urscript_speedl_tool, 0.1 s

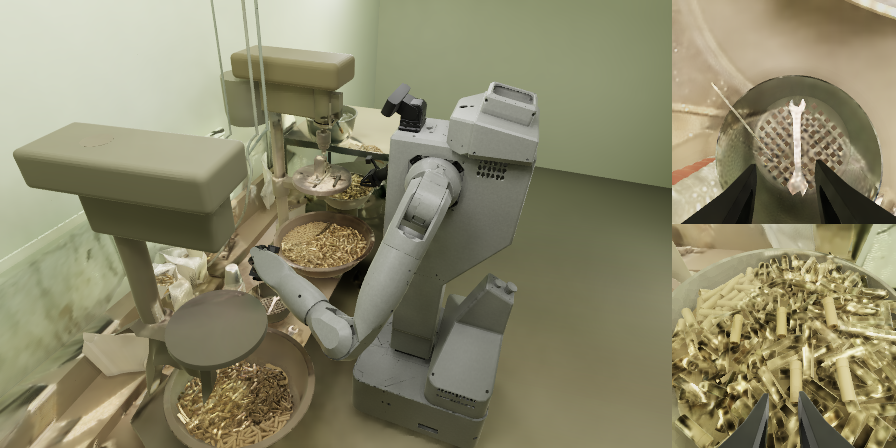R 126 969 1760, -80 54 26, 32 2 95, 19. L -257 1083 1209, 0 89 46, 96 13 -23, 38. Camera 1240, 0 56 83, 100 0 0

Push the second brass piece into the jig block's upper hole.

speedl(in_tool([-0.015, -0.006, 0.000, 0.00, 0.00, 0.00]), a=5) # right
rq_move(198) # right
speedl(in_tool([0.000, 0.000, 0.000, 0.00, 0.00, 0.00]), a=5) # left
rq_move(148) # left
